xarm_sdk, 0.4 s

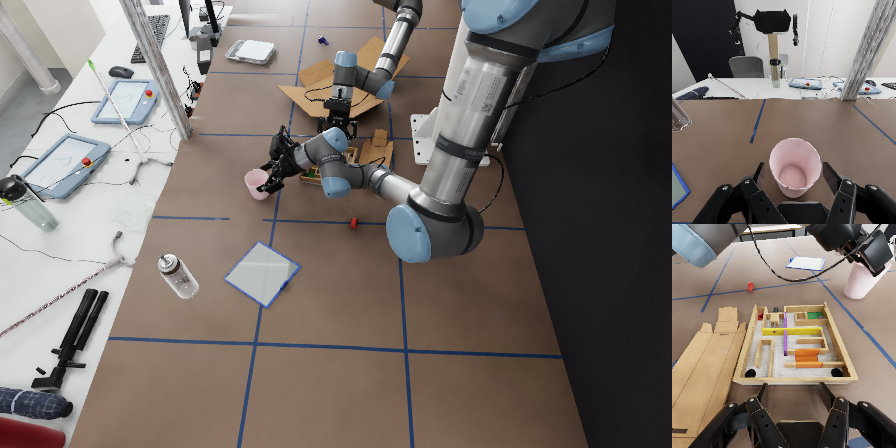R 414 62 13, 11 58 -81, 98 -18 0, 79. L 652 285 76, 82 0 -58, -1 -100 0, 88. Camera 372 1111 1020, 2 -57 -82, -100 -3 -1
right.set_servo_cartesian([414.1, 62.0, 13.2, 179.9, -36.1, 79.5])
right.set_gripper_position(771)
left.set_servo_cartesian([652.0, 284.9, 75.9, -179.7, -54.9, -0.7])
left.set_gripper_position(849)

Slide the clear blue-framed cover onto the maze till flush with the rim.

right.set_servo_cartesian([414.2, 62.1, 13.3, 180.0, -36.1, 79.3])
right.set_gripper_position(773)
left.set_servo_cartesian([629.3, 283.9, 103.4, -180.0, -54.9, -0.6])
left.set_gripper_position(850)
